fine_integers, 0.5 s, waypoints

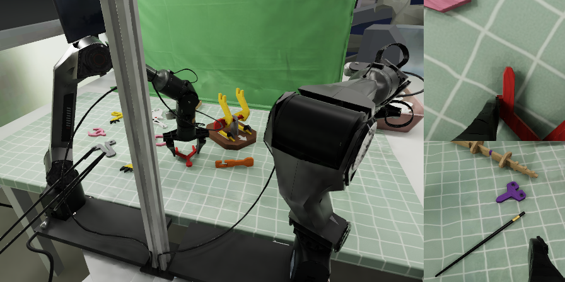R 279 -368 227, 74 -7 -66, -9 -100 1, 23. L 301 96 21, 21 14 -97, 49 -87 -2, 73. Camera -390 -207 531, 81 25 -54, 29 -96 0
27938,-36827,22674,28231,-1257,12695,2329,30056,9572,2099,-29328,-7710,-3619,7298

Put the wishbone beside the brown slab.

27934,-36836,22671,28237,-1245,12689,2312,30830,9191,2191,-29437,-7762,-3861,3274
